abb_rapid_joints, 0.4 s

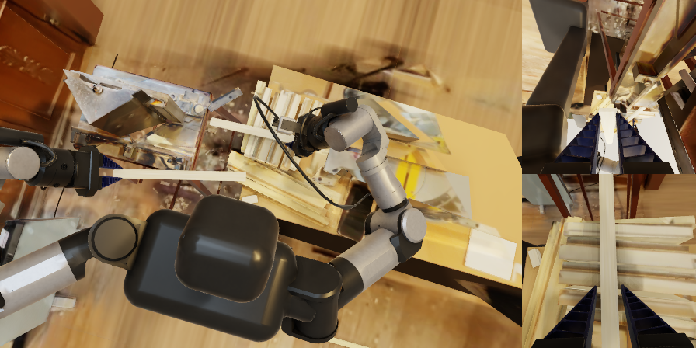R joints -51 -49 34 -99 -86 85 -134, 362 -84 109, -9 52 -85, 100 6 -7, 37. L joints 93 66 83 -136 138 68 -3, 132 317 238, 12 -46 -88, 97 25 0, 24. Camera 153 -55 1312, 7 2 -100, 27 -96 0
T_ROB_R: MoveAbsJ [-51.4,-48.5,34.1,-99.4,-85.8,84.9,-134.1], vmax, fine, tool0;
T_ROB_R: g_MoveTo 36.7;
T_ROB_L: MoveAbsJ [92.6,66.4,83.1,-135.5,137.5,68.3,-3.5], vmax, fine, tool0;
T_ROB_L: g_MoveTo 23.6;

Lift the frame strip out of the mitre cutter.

T_ROB_R: MoveAbsJ [-52.0,-49.0,33.4,-100.4,-86.6,85.8,-133.0], vmax, fine, tool0;
T_ROB_R: g_MoveTo 37.6;
T_ROB_L: MoveAbsJ [92.6,66.3,83.2,-135.7,137.5,68.1,-3.6], vmax, fine, tool0;
T_ROB_L: g_MoveTo 0.0;
